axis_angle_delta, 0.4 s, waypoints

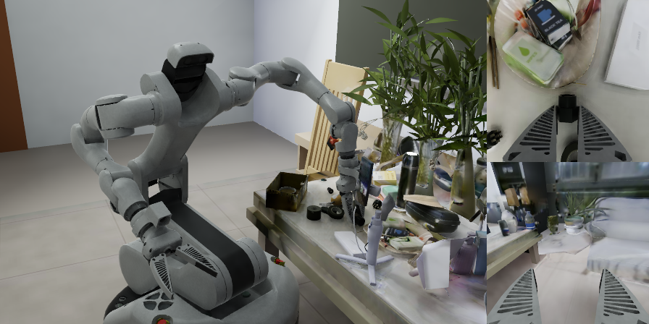R 336 -267 174, 93 -2 -38, -2 -100 0, 119. L 238 556 34, 16 11 -98, -24 -96 -15, 39. Base. Camera 1147 -859 846, -69 64 -34, 68 73 0

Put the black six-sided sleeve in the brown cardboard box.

right position: 0.0 0.0 0.0
left position: -0.7 -0.2 3.8; rotation: -0.47 -0.69 0.56 0.2; gripper: 3.3
base: 0.0 0.0 0.0
